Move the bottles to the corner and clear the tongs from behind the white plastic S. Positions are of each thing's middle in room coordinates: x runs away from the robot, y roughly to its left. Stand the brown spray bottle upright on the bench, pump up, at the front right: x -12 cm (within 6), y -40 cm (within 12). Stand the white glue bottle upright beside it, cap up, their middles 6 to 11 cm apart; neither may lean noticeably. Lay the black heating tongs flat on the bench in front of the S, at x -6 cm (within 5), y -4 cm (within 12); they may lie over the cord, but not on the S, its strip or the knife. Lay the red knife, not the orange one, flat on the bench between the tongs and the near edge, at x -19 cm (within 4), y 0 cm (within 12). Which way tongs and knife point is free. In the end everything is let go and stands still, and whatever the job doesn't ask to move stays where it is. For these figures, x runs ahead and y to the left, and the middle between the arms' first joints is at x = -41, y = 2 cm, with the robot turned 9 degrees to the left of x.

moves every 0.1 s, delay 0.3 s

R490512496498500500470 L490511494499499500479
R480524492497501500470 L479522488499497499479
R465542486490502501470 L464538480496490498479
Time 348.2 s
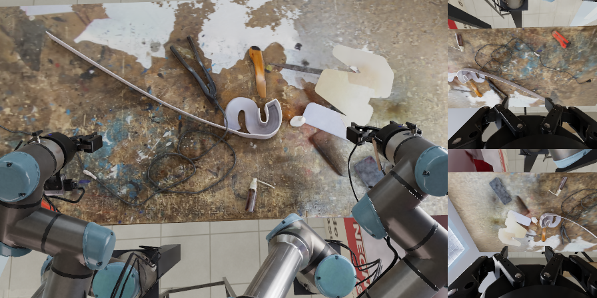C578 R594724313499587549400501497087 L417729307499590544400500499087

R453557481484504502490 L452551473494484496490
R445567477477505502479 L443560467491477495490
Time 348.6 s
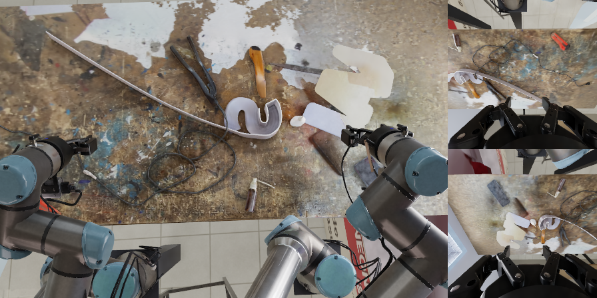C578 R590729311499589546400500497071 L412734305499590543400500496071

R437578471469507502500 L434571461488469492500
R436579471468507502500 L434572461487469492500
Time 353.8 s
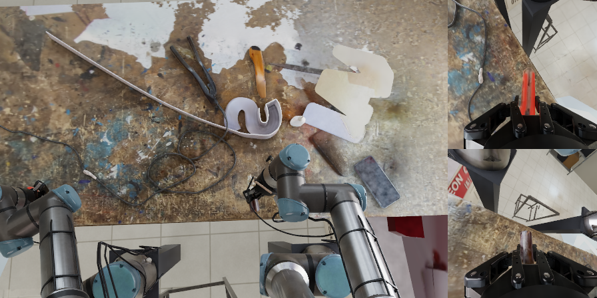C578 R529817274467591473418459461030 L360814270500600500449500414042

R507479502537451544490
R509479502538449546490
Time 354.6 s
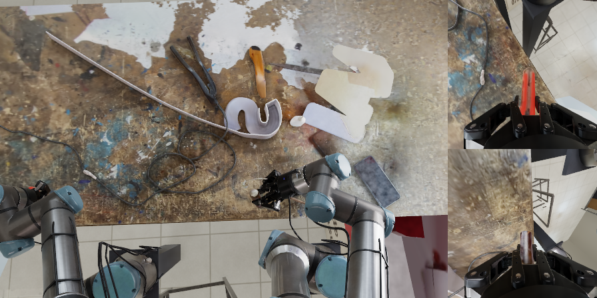C578 R531810274432570477494464407030 L361813270500600500449500414042

R513492502518479522490
R508495501511488513490
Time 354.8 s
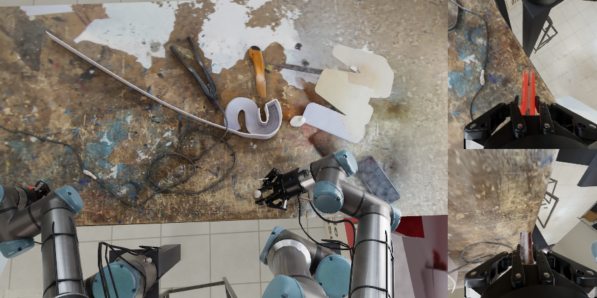C578 R533808274426562473515476404030 L361813270500600500449500414042

R505497501506494507490
R503498501503498503490
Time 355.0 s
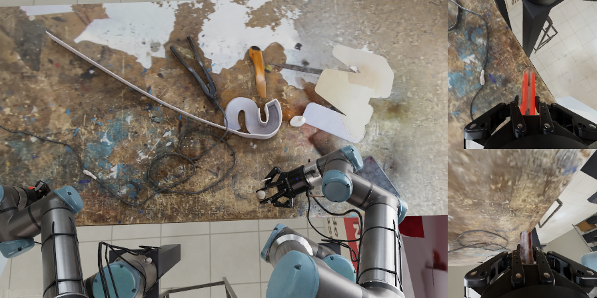C578 R535807274422554468532490406030 L361813270500600500449500414042

R502499501
hold
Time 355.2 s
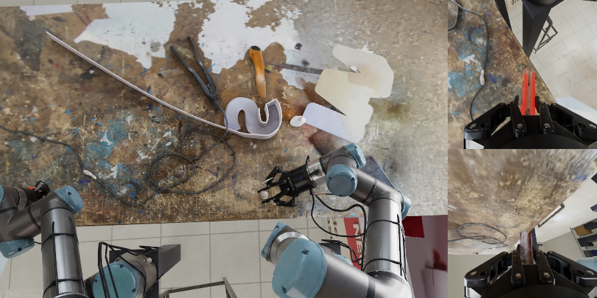C578 R536806274421551467538498407030 L361814270500600500449500414042

hold
hold
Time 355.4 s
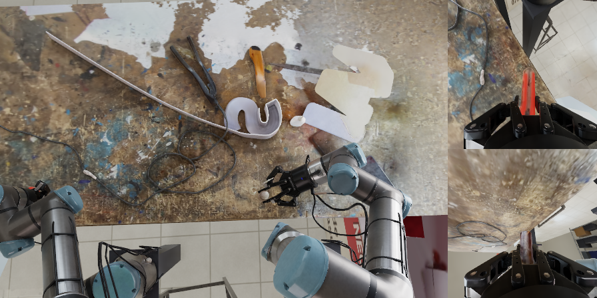C578 R536806274420550466539500408030 L361814270500600500449500414042

hold
hold
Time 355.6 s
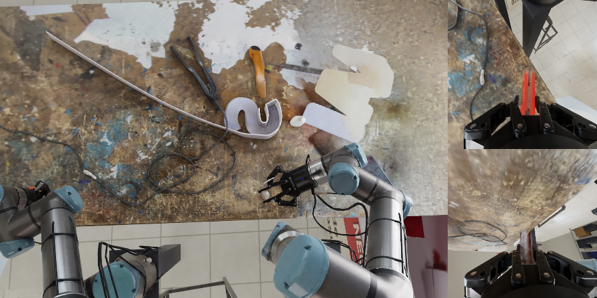C578 R536806275420550466539501408030 L361814270500600500449500414042

R513501501 L516500500
R527501502 L532500500500499500490
R542501502 L559500500500496500490
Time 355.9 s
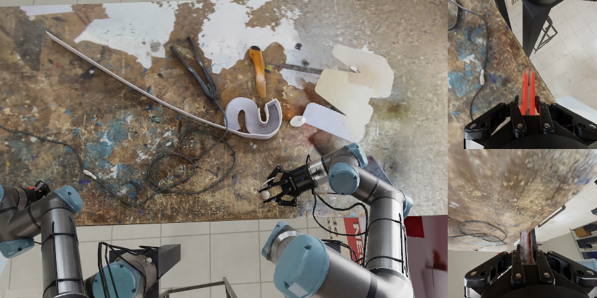C578 R537806275420550467539501408030 L361814270500600500449500414042

R552501503 L581500499499493500490
R558501503 L597500499499490500490
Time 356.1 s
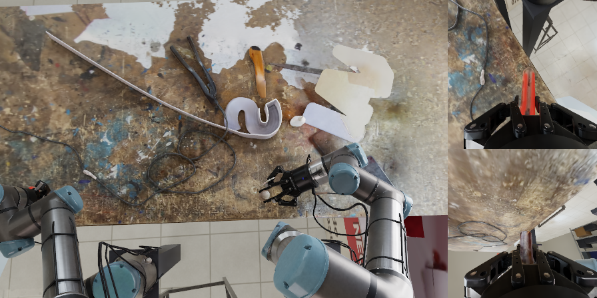C578 R537806275420550467539500408030 L362814270500600500449500414042

R561502503 L607501498499488500490
R563502504 L611502498500487500490
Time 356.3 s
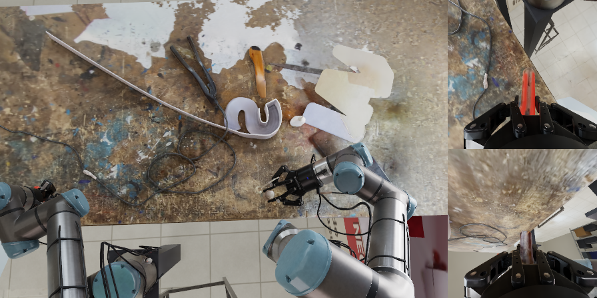C578 R542806275420550467538500408030 L368813271500600501450500414042

R564502504 L613502497500486500490
R565502504 L614502497500486500490
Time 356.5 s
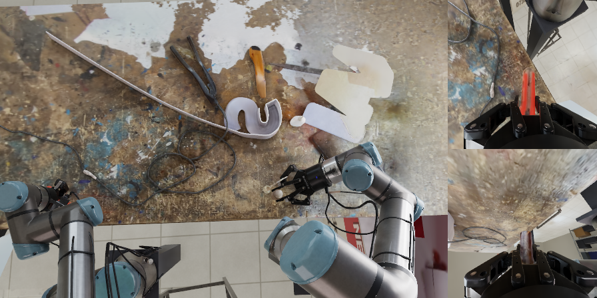C578 R549806276420550467538500408030 L379813271500600500453500412042

R565502504 L614502496500486500490
R565502503 L615502496500486500490
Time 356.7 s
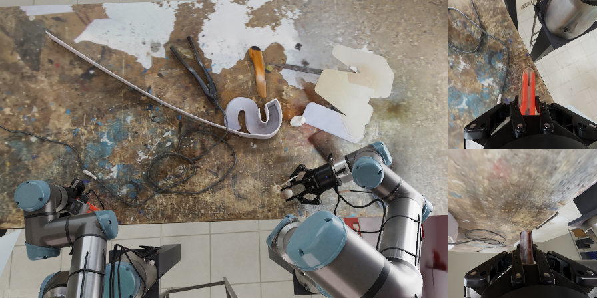C578 R556806276420550467538500408030 L393813271500600500458500409042

R565502503 L615502496499485500490
R564502503 L615502496499485500490
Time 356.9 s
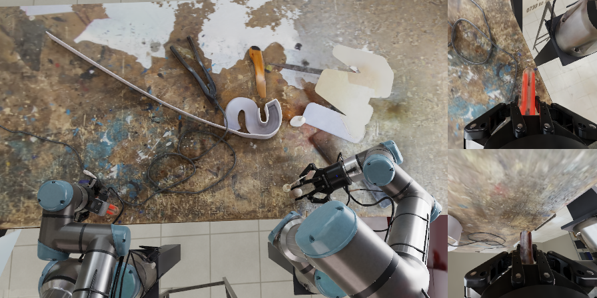C578 R564807277420550467538500408030 L406813271500600500463500407042

R564502503 L615501496499485500490
R564506504 L615501496500485500490
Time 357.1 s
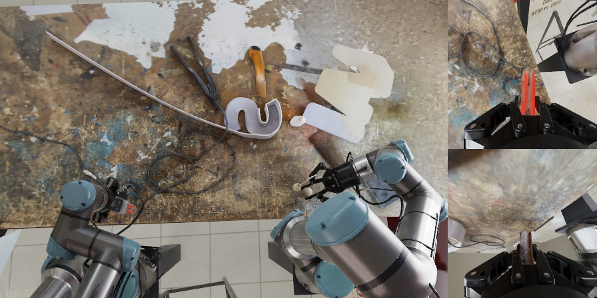C578 R572807277420550467538500408030 L420813271500600501469500405042

R563509504 L616500497500485500490
R554520503 L617500498500486500490
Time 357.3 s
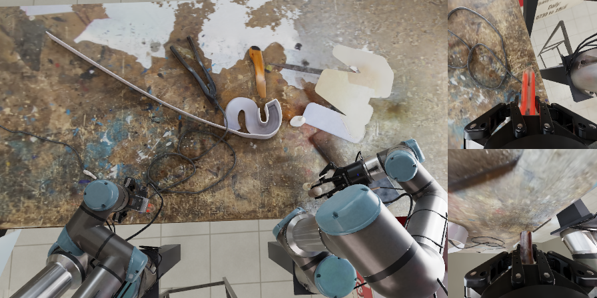C578 R579807278420550467538500408030 L434813271500600500475500403042

R544529502 L617500498500486500490
R530531501 L618501498500486500490
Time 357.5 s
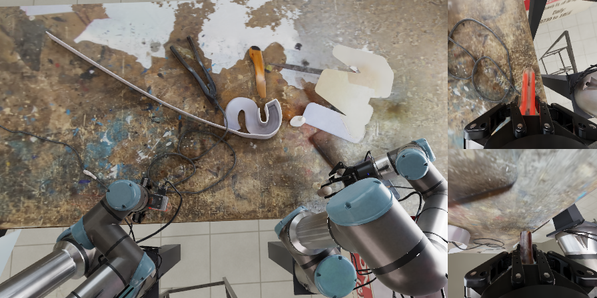C578 R587807278420550467538500408030 L448813271500600500481500402042

R518529501 L618501498500486500490
R510523500 L613510498500488500490
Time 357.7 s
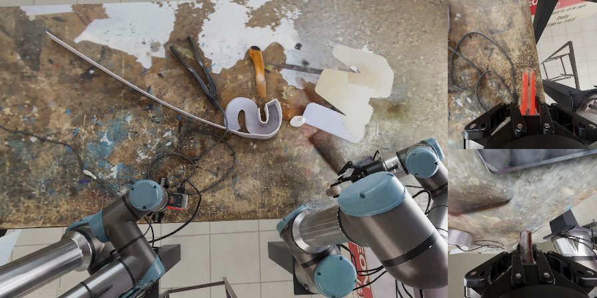C578 R594809279420550467538500408030 L462813271500600500487500401042

R505517500 L608519499500491500490
R502511500500499501528 L583532499500494500490
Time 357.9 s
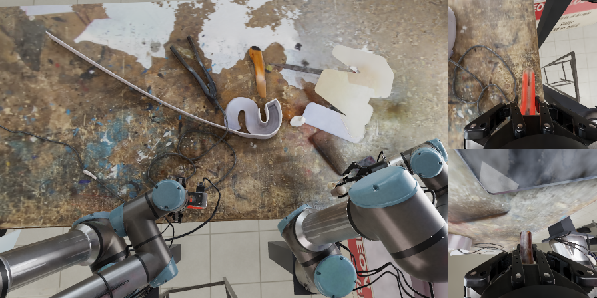C578 R598812279420550467538500408030 L472813271500600500491500400042

R501507500500499501528 L560543499500496500490
R500504500500499501528 L536541499
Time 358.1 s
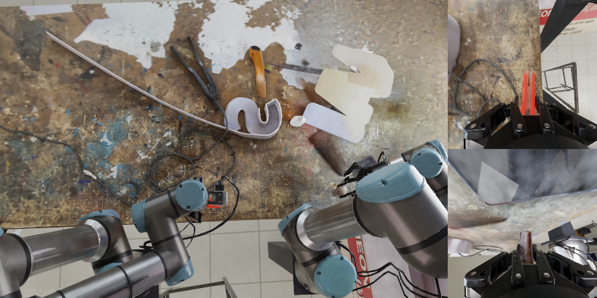C578 R600816279420550467538500408030 L489814271500600500498500400042

R500502500500499501528 L519537499
R509495504500500500528 L509527499
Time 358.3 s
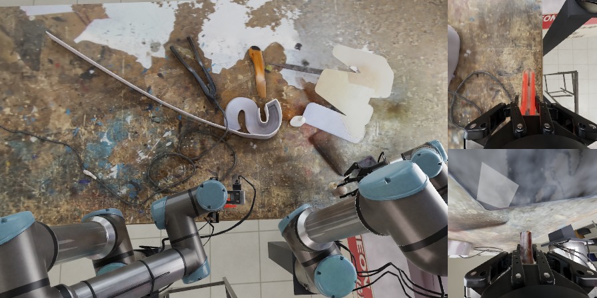C578 R600817279420550467538500408030 L501817271500600500501500400042

R519488508500500500511 L503519499
R531480514 L501512499500500500525
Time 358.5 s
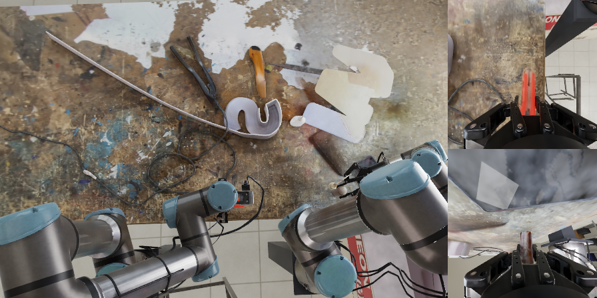C578 R600818279420550466539500408039 L506822271500600500502500400042

R540473518 L500508499500500500525
R541469527500502500512 L499505499500500500525
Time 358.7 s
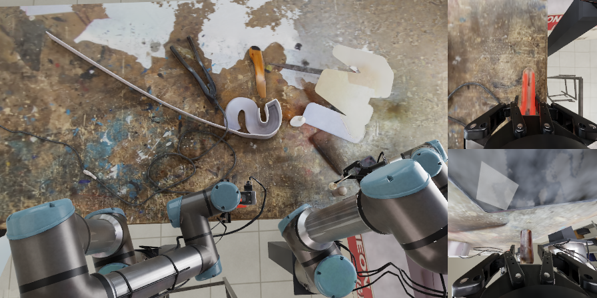C578 R601818279420550466539500408058 L507825271500600500503500400042

R539466533500503500512 L499503499500500500525
R525467543500509498512 L499489499500500501524
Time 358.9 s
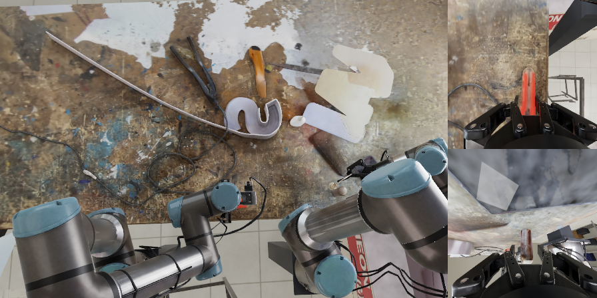C578 R604816281420550466539500408058 L508827271500600500503500400042

R511469550500514497512 L499475500500500501506
R494474554500518496506 L498450505500500501508
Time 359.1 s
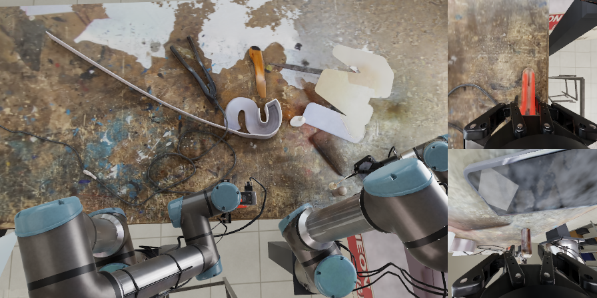C578 R609812283420550466539500408058 L508828271500600500503500400051

R481478556500520495500 L498429510500501500508
R472481557500522494500 L494426533500506500508
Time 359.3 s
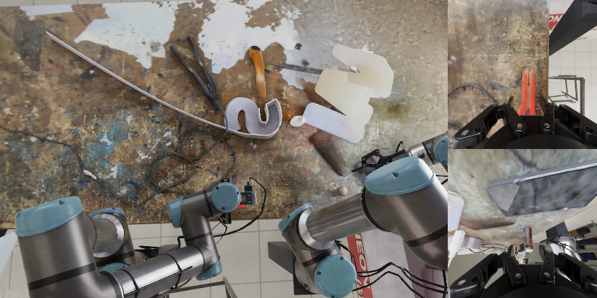C578 R613808288420550469536500407067 L508827271500600500503500400066

R467483557501523494500 L490430553500511500508
R463485556501523494500 L485447575500518500500
